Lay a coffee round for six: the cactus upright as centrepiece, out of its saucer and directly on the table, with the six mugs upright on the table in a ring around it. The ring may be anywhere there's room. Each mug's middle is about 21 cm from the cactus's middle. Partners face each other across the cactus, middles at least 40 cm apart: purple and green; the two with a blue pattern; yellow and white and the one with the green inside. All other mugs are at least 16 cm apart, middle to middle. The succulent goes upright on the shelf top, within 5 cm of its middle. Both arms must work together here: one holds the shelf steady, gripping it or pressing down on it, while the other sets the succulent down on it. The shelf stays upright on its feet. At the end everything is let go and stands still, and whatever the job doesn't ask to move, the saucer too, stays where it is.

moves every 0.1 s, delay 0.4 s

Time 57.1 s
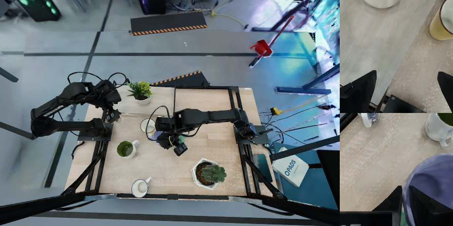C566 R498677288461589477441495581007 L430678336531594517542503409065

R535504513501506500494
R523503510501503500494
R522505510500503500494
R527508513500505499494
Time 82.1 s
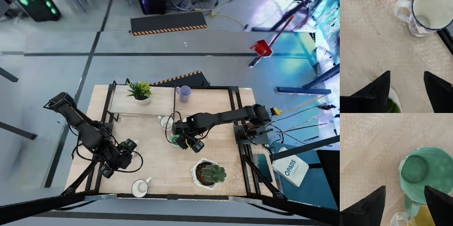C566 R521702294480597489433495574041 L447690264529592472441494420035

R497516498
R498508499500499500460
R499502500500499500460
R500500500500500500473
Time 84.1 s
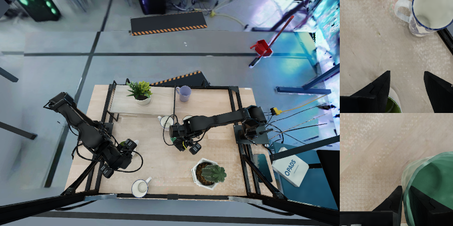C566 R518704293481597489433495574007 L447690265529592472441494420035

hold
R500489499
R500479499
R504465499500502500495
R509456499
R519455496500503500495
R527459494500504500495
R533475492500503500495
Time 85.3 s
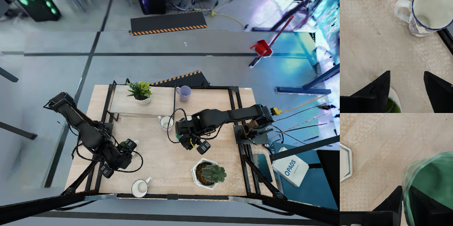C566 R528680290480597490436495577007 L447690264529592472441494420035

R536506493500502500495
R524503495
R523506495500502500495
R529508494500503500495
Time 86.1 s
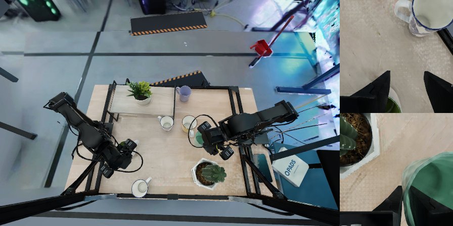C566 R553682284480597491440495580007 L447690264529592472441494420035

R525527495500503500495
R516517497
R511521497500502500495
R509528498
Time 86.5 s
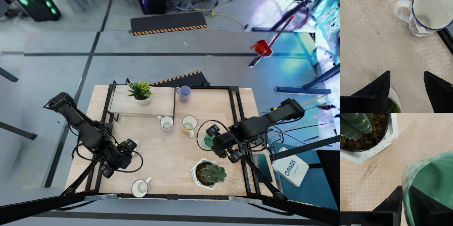C566 R563687282479597492442494581007 L447690264529592472441494420035

R510533498501502500495
R506528499
R503524499500501500495
R502520500
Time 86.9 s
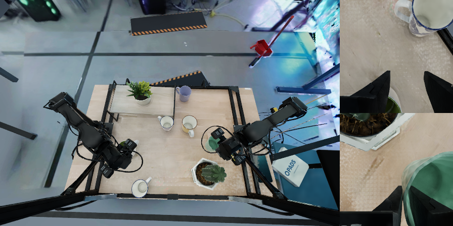C566 R569697281479597492444494583007 L447690264529592472441494420035

R501514500
R500512500
R500511499
R500510500500501500495
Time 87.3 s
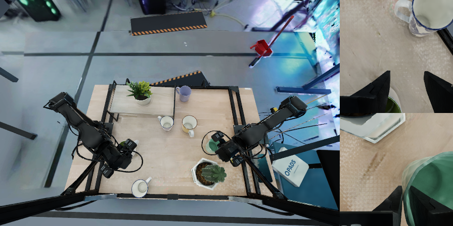C566 R571707281478597493445494583007 L447690264529592472441494420035

R500508500
R500507500
R500505500
R500505501
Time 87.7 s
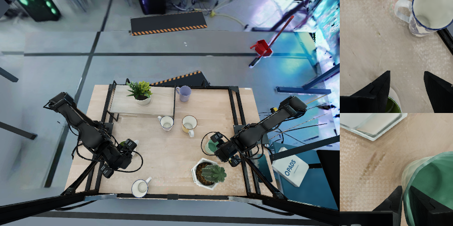C566 R571711281478597493445494583007 L447690264529592472441494420035

R500505500
R500505500
R500503500
R500502501500501500531
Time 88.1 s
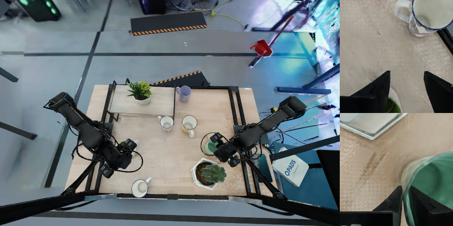C566 R571713281478597493446494584007 L447690264529592472441494420035

R500501500500501500531
R500500500500500500524
R500500501500500500505
R499500500
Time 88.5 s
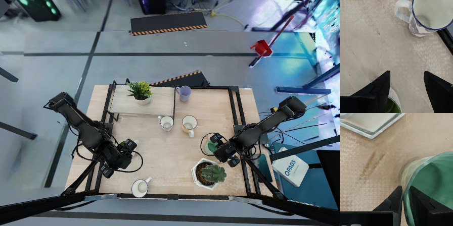C566 R571714281478597493446494584013 L447690264529592472441494420035

hold
hold
hold
hold
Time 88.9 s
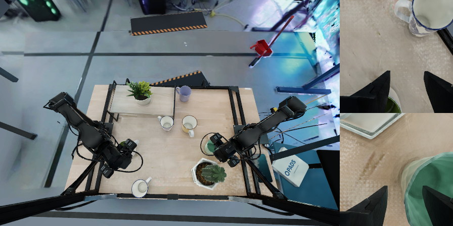C566 R571714281478597493446494584036 L447690264529592472441494420035

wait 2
R502492501
R505484502
R505474502500499500500
R505470504
R496471514504494500500
R487476523507490499500
R481483528507487498500
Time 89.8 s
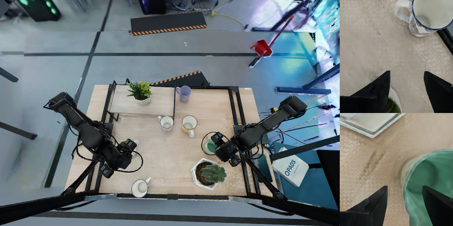C566 R573709281478597493446494584036 L447690264529592472441494420035

R479488528507487497500
R481491524506488498500
R480492524505488498505
R479493527504487497505
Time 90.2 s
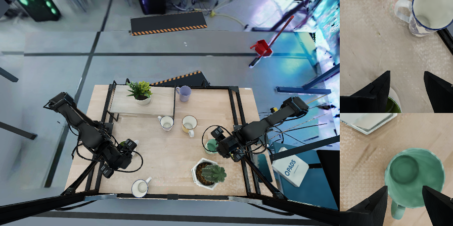C566 R569699289481598498437489577036 L447690264529592472441494420035

R480493525504488497500
R480493525504488496500
R478494526503487496500
R479494526503487497500
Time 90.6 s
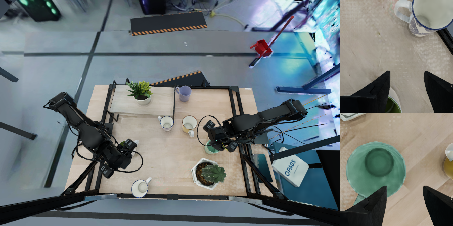C566 R560696299485599501424488564040 L447690264529592472441494420035

R481494523502488497500
R483494521501490497500
R485495519501491497500
R488496515501492498500
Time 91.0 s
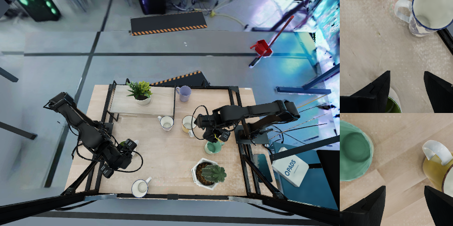C566 R552694310490599503413490548040 L447690264529592472441494420035

R490496512500494499500
R492497510500496499500
R494498508
R495498506500498500500
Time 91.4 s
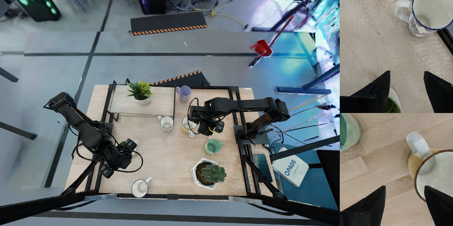C566 R546693317494600503407493537040 L447690264529592472441494420035

R496498505
R496498504500498500500
R497498504
R497498505500499499500
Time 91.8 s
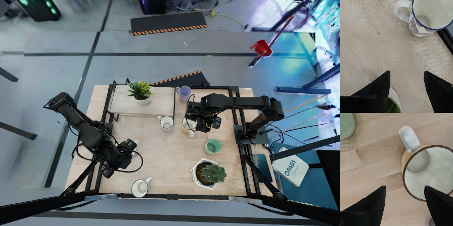C566 R543692320494600502406494533040 L447690264529592472441494420035

R497499504
R497499503
hold
hold
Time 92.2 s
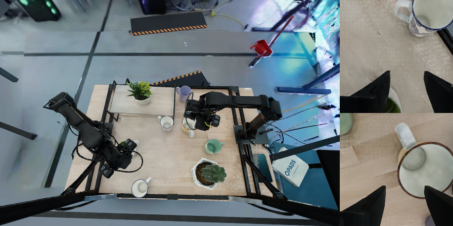C566 R542691322495600502405495531040 L447690264529592472441494420035

hold
hold
R502509499
R503517496
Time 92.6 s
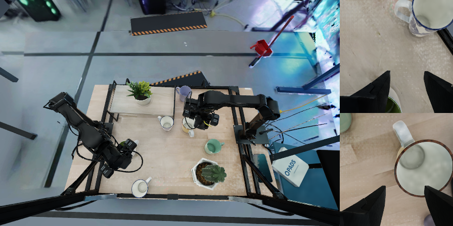C566 R541691323495600502405495531040 L447690264529592472441494420035

R503527496
R501530497
R500529499
R499526500
R499520500
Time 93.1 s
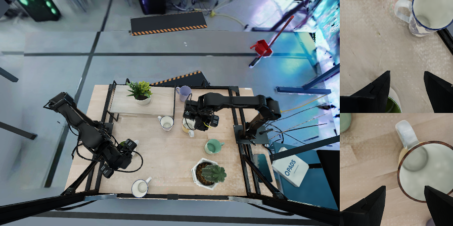C566 R542697322496600502405495530040 L447690264529592472441494420035

R499515500
R500508500500499500460
R500503500500499500460
R500500500501500500473
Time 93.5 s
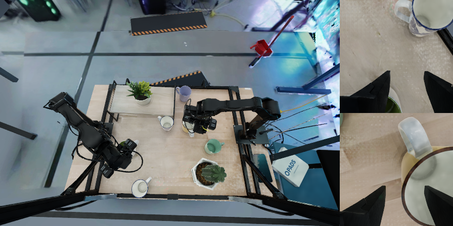C566 R542708322495600502405495530040 L447690264529592472441494420035

R500499500500500500493
R501500500500500500495
R500500500500500500495
R501500500500500500495
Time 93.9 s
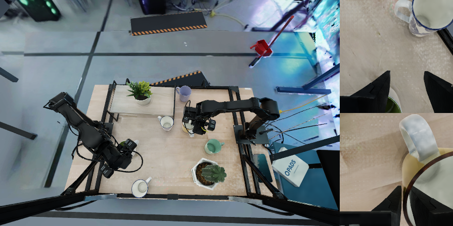C566 R542710322495600502405495530006 L447690264529592472441494420035

R501495500
R501491499
R500484500
R499478500
R498476500
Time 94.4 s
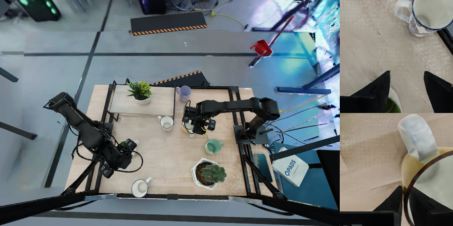C566 R542709322495600502405494530006 L447690264529592472441494420035

R499476500
R500485500
R500494500
hold
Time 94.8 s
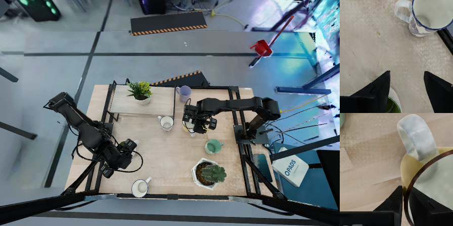C566 R542702322496600502405496530006 L447690264529592472441494420035

hold
hold
R503493506
R507486511
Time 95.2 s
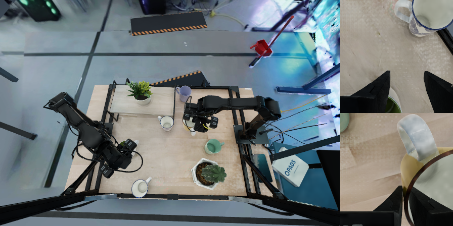C566 R542699321496600502405496530006 L447690264529592472441494420035

R514488521500499500496
R519493527500498500496
R517497523
R517498523500498500496
R518500526500497501496
R521502531500497501496
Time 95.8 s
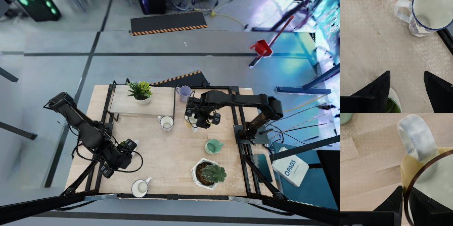C566 R547695329496600502404495529006 L447690264529592472441494420035

R514501520
R514502520500498500496
R517502524
R521503531500497500496
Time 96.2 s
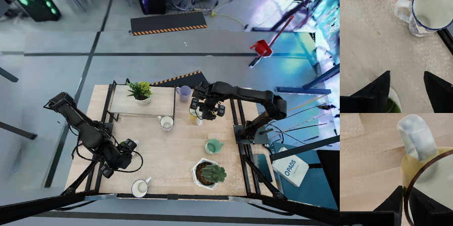C566 R555695340495600501403495526006 L447690264529592472441494420035

R514502520
R514503519
R517503524500498500496
R522503531500497500496
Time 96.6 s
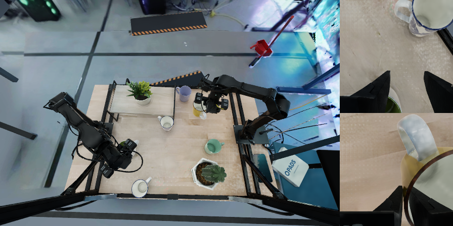C566 R561695349495600501403495524006 L447690264529592472441494420035

R514502520
R513503520
R516504525500498500496
R521505531
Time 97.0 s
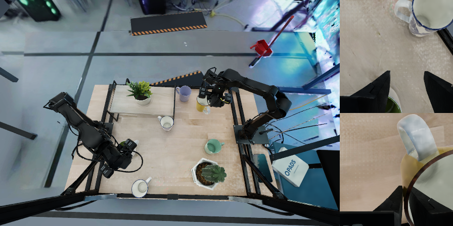C566 R568697359495600500402495520006 L447690264529592472441494420035

R513503519500498500496
R513504519500498501496
R516506524500497501496
R517507526
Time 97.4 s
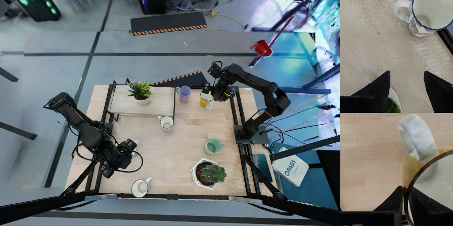C566 R575698368495600499402495517006 L447690264529592472441494420035

R513508520
R510509516500499500496
R510509514
R506506510
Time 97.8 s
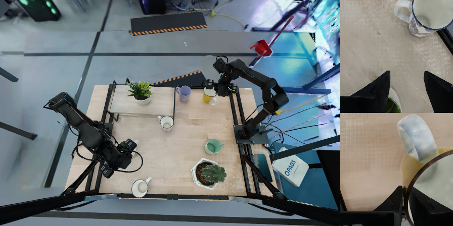C566 R581701377494600499401494515006 L447690264529592472441494420035

R503507505
R501508502
R501508501
R501507501
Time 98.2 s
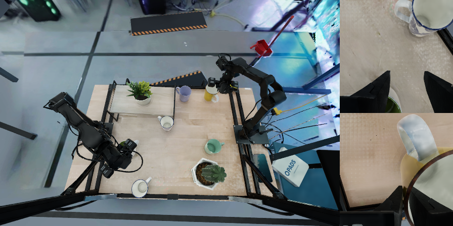C566 R585704382494600499401494514006 L447690264529592472441494420035

R501506502
R500504501
R500504500
R500505500
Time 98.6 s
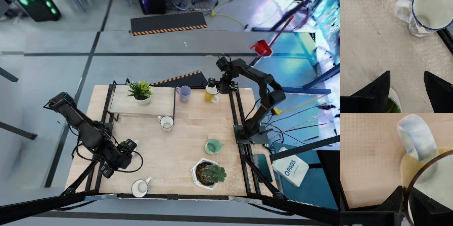C566 R585707383494600499401494514006 L447690264529592472441494420036

R499505500
R500503500
R500501499500499500532
R500501499500499500532
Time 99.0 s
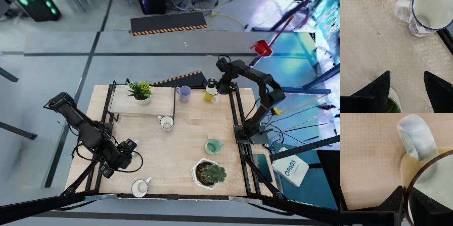C566 R586709383494600499401494514006 L447690264529592472441494420036

R500501500500499500524
R501501499499500500506
hold
hold
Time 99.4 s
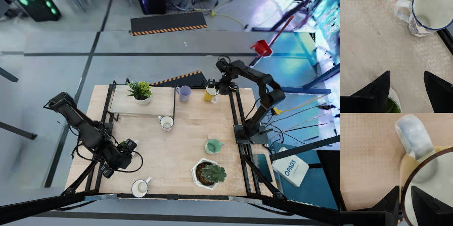C566 R585710383493600499401493513031 L447690264529592472441494420036

hold
hold
hold
hold
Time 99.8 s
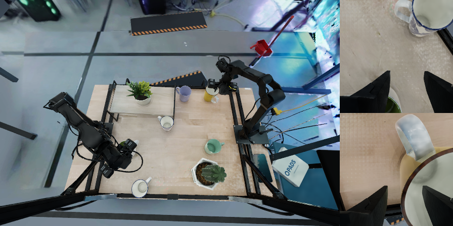C566 R585710383493600499401493513036 L447690264529592472441494420036

hold
R500492500 L500502491499501498500
R501484500 L500505482499503496500
R502477499 L501508471498505493500
R502475498 L502510467498507491500
R502479498 L502507471497506492505
R503483490502500500500 L502507471497506492506
R503485482503500500500 L502509467497507491505
R503488481 L501509469498506491500
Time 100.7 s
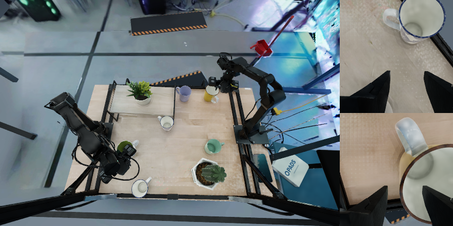C566 R586702383493600499401493513036 L447693254535588467435497424036

R503491475503501500500 L501507475498505493500
R504493468504501500500 L502506479499504494500
R505494463504501501500 L502506479499504494500
R505495464504501501500 L501504487499502497500
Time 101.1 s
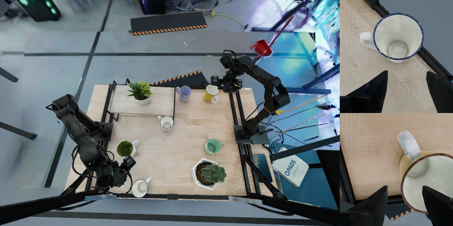C566 R586695378493600502401492512036 L448697242542582460429502430041

R504496464504501501500 L500501495
R504497464503500501500
R503498478
R503499480502500501500
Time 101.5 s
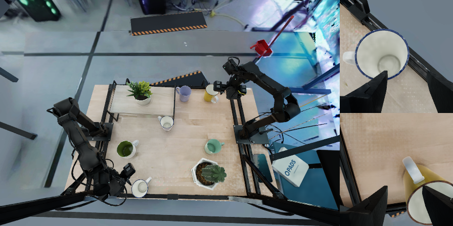C566 R588692364492599507401491513036 L448699235545578457426506433041

R503498478502501502500
R503498476502501502500
R502498481
R502499485501500501500
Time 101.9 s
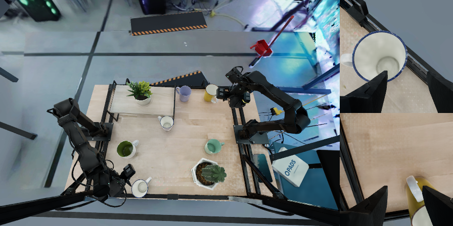C566 R589691354491599511401490512036 L448699235545578457426506433041

R502499488
R502499491500501501500
R501499492
R501499494
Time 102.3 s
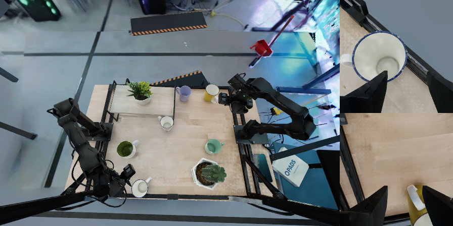C566 R590690345489599513402487513036 L448699235545578457426506433041

R501500494501500501500
R501500494
R501500494
R501499495
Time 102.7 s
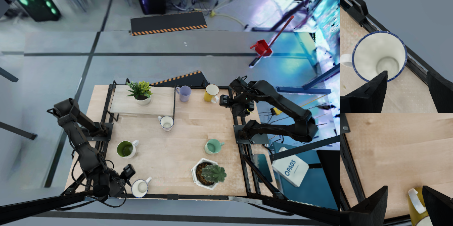C566 R590689342488598513402486514036 L448699235545578457426506433041

R501500497
hold
hold
hold
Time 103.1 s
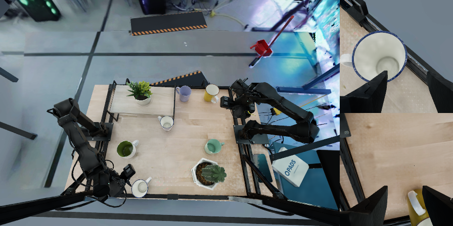C566 R591689340487598514402485514036 L448699235545578457426506433041

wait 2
L505507496
L509514492
L513521487
L515524485
L514523486
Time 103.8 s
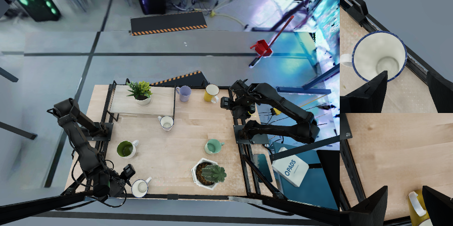C566 R591689340487598514402486514036 L449700234545578457426506433041

L513520488
L510515491
L508511493
L504505496500500500460
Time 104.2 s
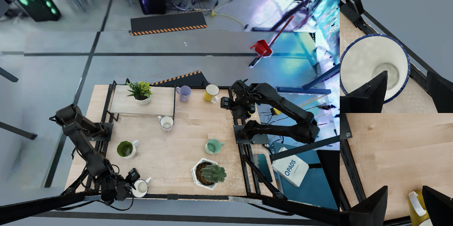C566 R591689340487598514402486514036 L454709229545578457426506433041

L501502498500500500460
L500499499500500499471
L500501500501500500487
L500501500500501500487
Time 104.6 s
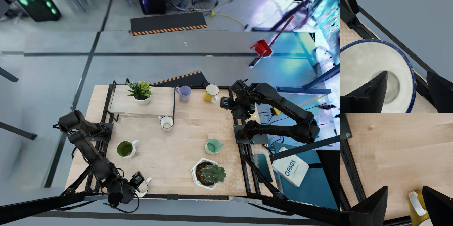C566 R591689340487598514402486514036 L457714227545578457426506433030

L500500500500501500487
L500496501
L501490501
L501484502
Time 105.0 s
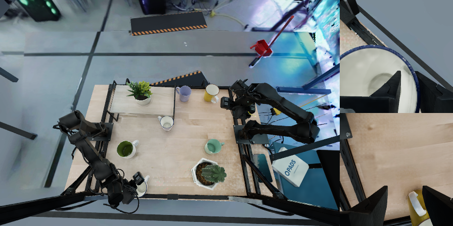C566 R591689340487598514402486514036 L457714226545578457426506433013

L503476503
L502475504
L503476505
L502485503
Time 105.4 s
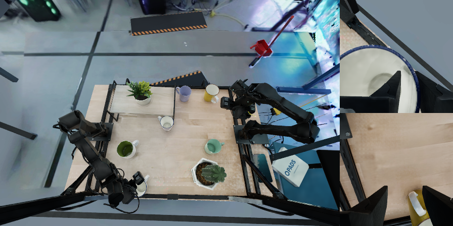C566 R591689340487598514402485514036 L457711227544579458426506433013

L501494500
hold
L501498499
L500498500
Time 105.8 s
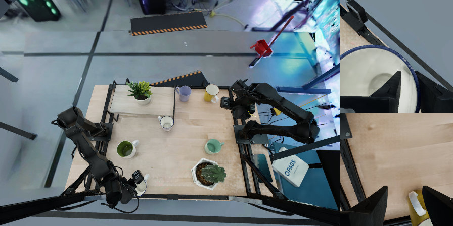C566 R591689340487598514402485514036 L458703229544579457426506433013

L501497499
hold
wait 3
L503491504500499500490
L505483508500498500490
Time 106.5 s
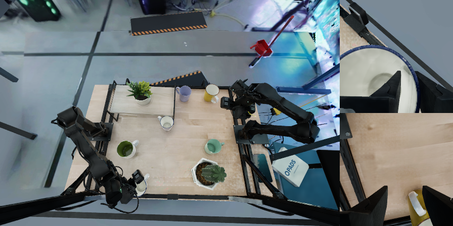C566 R591689340487598514402485514036 L458703228544579457426506433013

L513481517500494500490
L519483523500491500490
L518487521500492500490
L518491521500492499490
L521493524500491500490
L525494528500489500490
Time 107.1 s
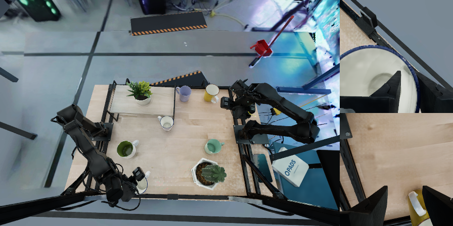C566 R591689340487598514402485514036 L463697234547579461430506429013

L516496519500493500490
L515498518499493500490
L520499523500491500490
L526499529500488500490
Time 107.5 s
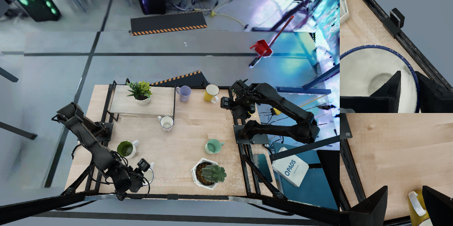C566 R591689340487598514402485514036 L472693244552579467440506420013

L516499518500493500490
L515501517500493500490
L521501522500491500490
L526501528500488500490
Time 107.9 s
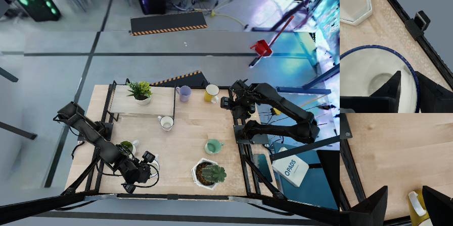C566 R591689340487598514402485514036 L480693252556579474450507414013

L516500518500492500490
L515501517500493500490
L520503522500492500490
L526503529500489500490
